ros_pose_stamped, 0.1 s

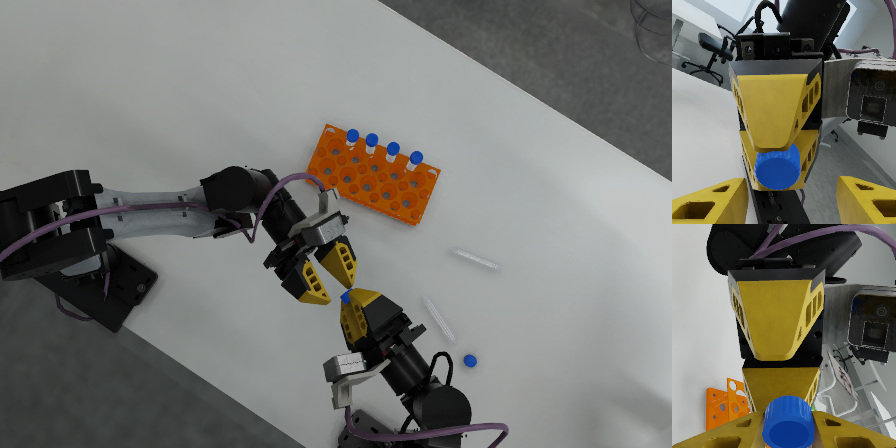R 193 -91 242, 34 93 -10, 54 -10 84, 20. L 193 -61 240, -34 -94 11, -77 34 54, 40. Camera 211 -50 971, 8 5 -100, 55 -84 0
right_pose: {position: {x: 0.1929, y: -0.0910, z: 0.2424}, orientation: {x: -0.332, y: -0.665, z: -0.665, w: 0.074}}
right_gripper: {position: 0.0198}
left_pose: {position: {x: 0.1926, y: -0.0609, z: 0.2396}, orientation: {x: 0.525, y: -0.415, z: 0.237, w: 0.704}}
left_gripper: {position: 0.0399}

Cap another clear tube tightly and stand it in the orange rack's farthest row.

right_pose: {position: {x: 0.1929, y: -0.0910, z: 0.2424}, orientation: {x: -0.331, y: -0.665, z: -0.666, w: 0.074}}
right_gripper: {position: 0.0072}
left_pose: {position: {x: 0.1973, y: -0.0716, z: 0.2425}, orientation: {x: 0.526, y: -0.409, z: 0.248, w: 0.704}}
left_gripper: {position: 0.0405}
